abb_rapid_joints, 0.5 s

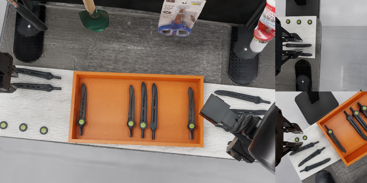R joints -57 -46 87 -97 -52 70 10, 378 -254 62, 1 0 -100, 85 -53 1, 30. L joints -42 40 -62 -73 156 -29 70, 485 310 64, 2 0 -100, 100 2 2, 25. Camera 298 -21 950, 21 2 -98, 9 -100 0
T_ROB_R: MoveAbsJ [-57.4,-45.8,86.6,-97.1,-52.2,70.1,10.1], vmax, fine, tool0;
T_ROB_R: g_MoveTo 30.0;
T_ROB_L: MoveAbsJ [-42.0,40.1,-62.1,-73.0,155.6,-29.3,69.6], vmax, fine, tool0;
T_ROB_L: g_MoveTo 25.3;

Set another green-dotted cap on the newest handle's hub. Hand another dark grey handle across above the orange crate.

T_ROB_R: MoveAbsJ [-54.8,-42.4,89.0,-89.8,-48.9,64.5,11.3], vmax, fine, tool0;
T_ROB_R: g_MoveTo 30.7;
T_ROB_L: MoveAbsJ [-42.0,34.7,-63.3,-62.2,156.0,-24.7,65.4], vmax, fine, tool0;
T_ROB_L: g_MoveTo 25.0;
